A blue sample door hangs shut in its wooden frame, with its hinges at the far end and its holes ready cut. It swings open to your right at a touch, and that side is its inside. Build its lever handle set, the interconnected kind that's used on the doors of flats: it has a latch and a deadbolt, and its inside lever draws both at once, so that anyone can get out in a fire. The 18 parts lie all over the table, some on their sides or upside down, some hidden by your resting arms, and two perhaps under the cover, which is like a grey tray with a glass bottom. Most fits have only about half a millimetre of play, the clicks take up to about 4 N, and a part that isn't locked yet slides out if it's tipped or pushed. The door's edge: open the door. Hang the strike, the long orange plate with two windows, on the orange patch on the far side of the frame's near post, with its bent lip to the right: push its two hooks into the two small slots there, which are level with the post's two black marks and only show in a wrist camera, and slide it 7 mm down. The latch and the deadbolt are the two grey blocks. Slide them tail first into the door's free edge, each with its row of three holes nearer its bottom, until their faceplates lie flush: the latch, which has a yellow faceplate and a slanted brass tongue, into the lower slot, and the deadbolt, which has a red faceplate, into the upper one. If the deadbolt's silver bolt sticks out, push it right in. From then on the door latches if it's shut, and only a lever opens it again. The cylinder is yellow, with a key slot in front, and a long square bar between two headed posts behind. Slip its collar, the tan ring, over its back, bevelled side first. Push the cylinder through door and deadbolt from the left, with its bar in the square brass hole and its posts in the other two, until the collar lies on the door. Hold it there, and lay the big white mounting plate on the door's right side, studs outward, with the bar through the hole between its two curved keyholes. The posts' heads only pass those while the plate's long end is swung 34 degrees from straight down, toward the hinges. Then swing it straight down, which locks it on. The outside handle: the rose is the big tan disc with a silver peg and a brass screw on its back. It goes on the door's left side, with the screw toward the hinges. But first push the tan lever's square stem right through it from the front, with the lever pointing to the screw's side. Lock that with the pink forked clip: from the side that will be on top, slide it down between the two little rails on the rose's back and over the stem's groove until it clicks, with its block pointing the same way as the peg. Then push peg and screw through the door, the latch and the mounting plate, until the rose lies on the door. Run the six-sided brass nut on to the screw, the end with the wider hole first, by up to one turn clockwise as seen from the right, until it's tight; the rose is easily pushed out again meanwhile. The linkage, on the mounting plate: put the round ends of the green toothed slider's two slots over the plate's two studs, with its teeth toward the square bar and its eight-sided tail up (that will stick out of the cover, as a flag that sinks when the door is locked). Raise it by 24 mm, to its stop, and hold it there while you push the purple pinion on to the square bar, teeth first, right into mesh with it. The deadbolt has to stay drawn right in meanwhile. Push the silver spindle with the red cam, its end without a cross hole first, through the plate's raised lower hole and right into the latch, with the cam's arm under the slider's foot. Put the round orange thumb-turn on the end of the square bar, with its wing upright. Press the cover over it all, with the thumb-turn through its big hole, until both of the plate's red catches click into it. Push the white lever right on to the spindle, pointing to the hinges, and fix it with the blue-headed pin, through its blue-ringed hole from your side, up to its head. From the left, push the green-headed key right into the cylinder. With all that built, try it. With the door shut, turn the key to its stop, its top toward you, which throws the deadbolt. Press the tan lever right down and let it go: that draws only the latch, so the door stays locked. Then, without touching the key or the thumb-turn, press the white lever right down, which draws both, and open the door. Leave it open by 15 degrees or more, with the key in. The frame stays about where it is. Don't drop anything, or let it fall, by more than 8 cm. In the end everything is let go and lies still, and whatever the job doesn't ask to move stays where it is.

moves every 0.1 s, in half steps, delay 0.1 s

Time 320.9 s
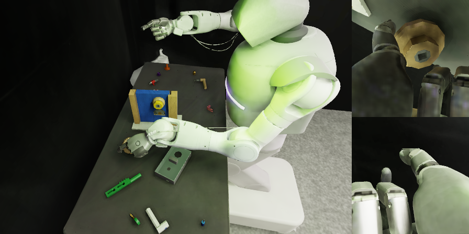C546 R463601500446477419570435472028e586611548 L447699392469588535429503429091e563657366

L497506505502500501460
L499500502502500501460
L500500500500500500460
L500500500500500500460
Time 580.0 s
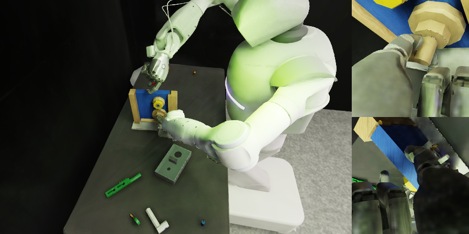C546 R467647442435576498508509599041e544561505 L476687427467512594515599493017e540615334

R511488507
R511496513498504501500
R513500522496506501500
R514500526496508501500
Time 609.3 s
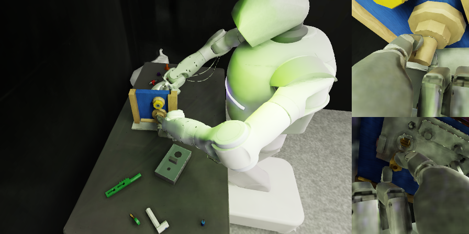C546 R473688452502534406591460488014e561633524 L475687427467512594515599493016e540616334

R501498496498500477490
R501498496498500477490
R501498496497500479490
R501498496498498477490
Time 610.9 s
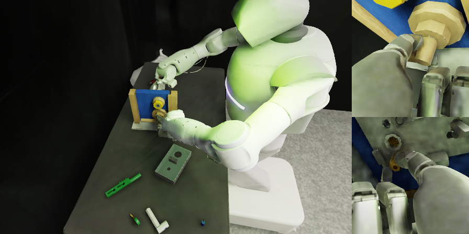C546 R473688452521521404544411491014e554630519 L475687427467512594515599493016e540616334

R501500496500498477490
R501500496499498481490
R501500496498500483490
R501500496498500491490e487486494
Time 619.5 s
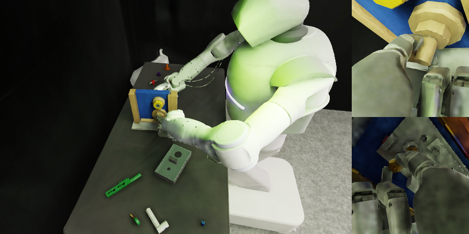C546 R473689452492539408600500491016e562637521 L475687427467512594515599493016e540616334

R500500500500500500487
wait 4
R500500500504500499490
R500500500508500500490
R500498500510500501490
R500498500509500498490
R500498500509500498490
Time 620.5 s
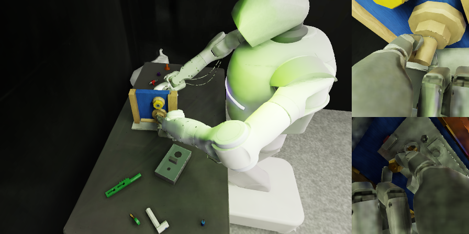C546 R473689452492544410600499490016e562636522 L475687427467512594515599493016e540616334

R500498500510500501490
R500500500510500501490
R499500502508500500490e507502506
R499500502508500500490e507502506
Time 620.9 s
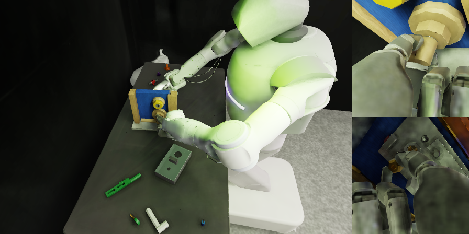C546 R473688452492549413600500490016e562634524 L475687427467512594515599493016e540616334

R502500501511500499490
R500500500511500499490
R499500502509500498490
R499500502511500499490
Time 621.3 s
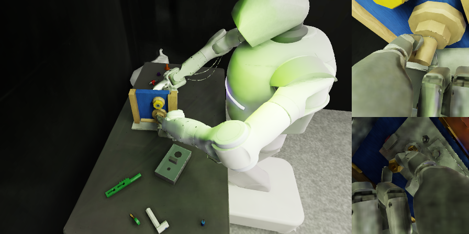C546 R473688452492555417600500490016e563633526 L475687427467512594515599493016e540616334

R499500502510500501490
R499500502510500501490
R502500501511500499490
R500500500509500498490
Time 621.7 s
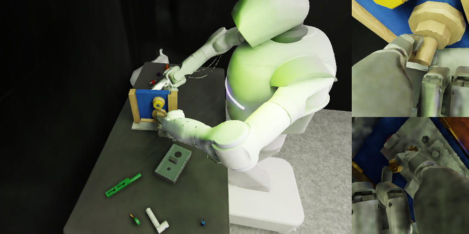C546 R473688452492561421600500490016e563632527 L475687427467512594515599493016e540616334

R500500500506500500490
R501500498
R500502494
R500502494
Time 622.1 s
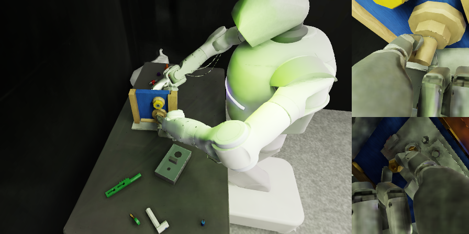C546 R473688452492564423600500490016e562631527 L475687427467512594515599493016e540616334

hold
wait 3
R501500498502500494490
R501500498501500488490
R501500498499500481490
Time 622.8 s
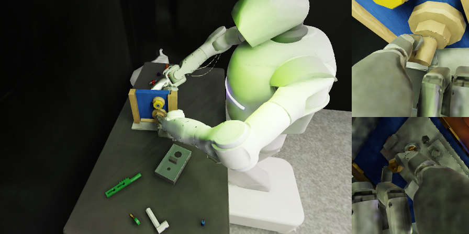C546 R472688452493564424599499490016e562630527 L475687427467512594515599493016e540616334

R501500496499500479490
R499500498499500479490
R499500498499500479490
R501500498500500477490
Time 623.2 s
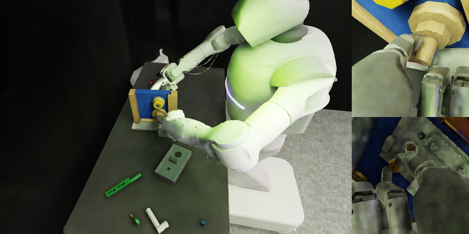C546 R473687451504564423598482490016e560629526 L475687427467512594515599493016e540616334

R501500498498500477490
R501500498497500479490
R501502498499500479490
R501502498499500479490
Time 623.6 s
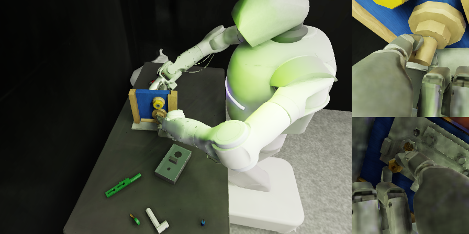C546 R473687451513562422594468490016e558628525 L475687427467512594515599493016e540616334

R501502498499500479490
R501502498500500477490
R501502498500500477490
R501502498499500479490
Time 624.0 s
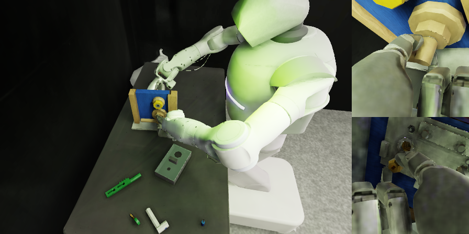C546 R473687451524557422587451490016e555628522 L475687427467512594515599493016e540616334

R501502498499500479490
R501502498500500477490
R501502498500500477490
R501502498499500479490
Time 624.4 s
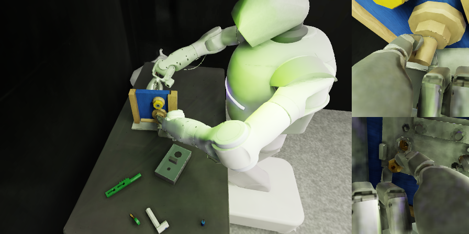C546 R473687451533552421577437491016e552627519 L475687427467512594515599493016e540616334

R501502498499500479490
R501502498500500477490
R502502499500500477490
R502502499499500479490
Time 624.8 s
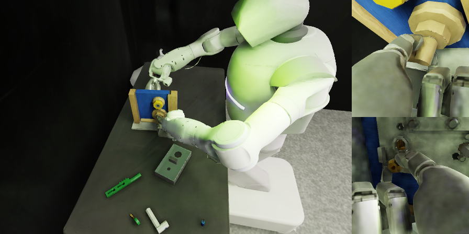C546 R473687451540546420567427491016e549627514 L475687427467512594515599493016e540616334

R502504499499498479490
R502504499500498477490
R502502499500500477490
R502502499499500481490
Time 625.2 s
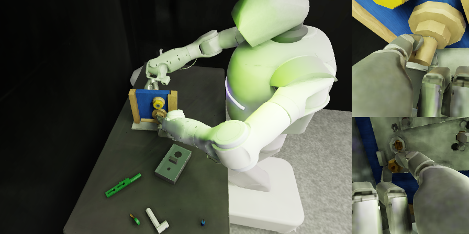C546 R473687451547537420553415493016e544627507 L475687427467512594515599493016e540616334

R502504499500500485490
R502504499500498492490
Re494492492
hold
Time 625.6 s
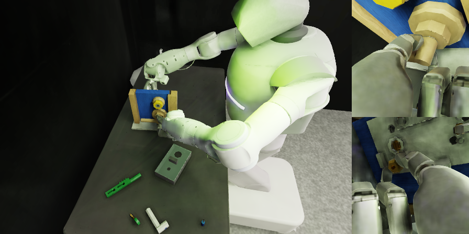C546 R473687451550531419546411494016e542626502 L475687427467512594515599493016e540616334

hold
hold
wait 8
R502504499502500501524
R502504499502500501524
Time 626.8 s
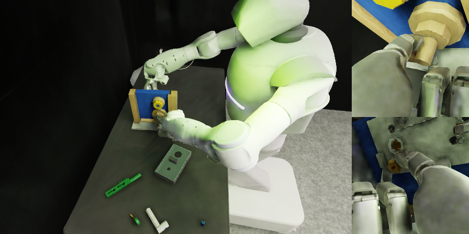C546 R473687451550531419546411494016e541625501 L475687427467512594515599493016e540616334

R502502501500500500518
R499500502
hold
hold
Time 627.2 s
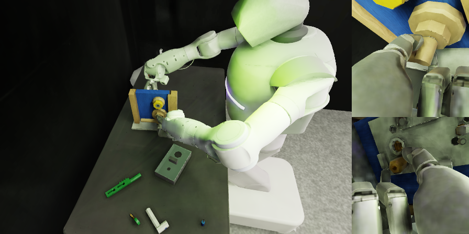C546 R473688451550532420546411493034e542625503 L475687427467512594515599493016e540616334

hold
R500500500501500504500
R500500500501498511500
R499500504503498519500
R499498504502500523500
R498498506501500527500
